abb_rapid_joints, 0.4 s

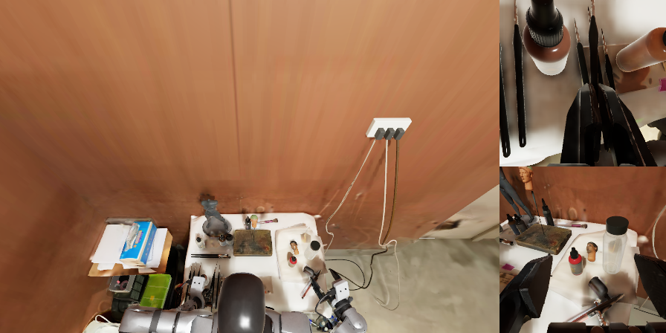R joints 15 -15 -70 -38 23 47 79, 171 -281 184, 90 37 -25, 37 -93 -6, 80. L joints -26 108 -98 -50 -76 -27 25, 143 164 49, 57 -30 -76, -16 -95 26, 4. Camera -54 -10 1087, 65 1 -76, 1 -100 0
T_ROB_R: MoveAbsJ [14.6,-14.8,-69.9,-38.1,22.6,46.7,79.4], vmax, fine, tool0;
T_ROB_R: g_MoveTo 79.8;
T_ROB_L: MoveAbsJ [-25.7,107.7,-98.2,-50.1,-75.6,-27.1,25.4], vmax, fine, tool0;
T_ROB_L: g_MoveTo 4.5;

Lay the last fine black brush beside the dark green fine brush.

T_ROB_L: MoveAbsJ [-22.1,100.4,-101.0,-47.1,-71.6,-31.4,34.7], vmax, fine, tool0;
T_ROB_L: g_MoveTo 0.0;
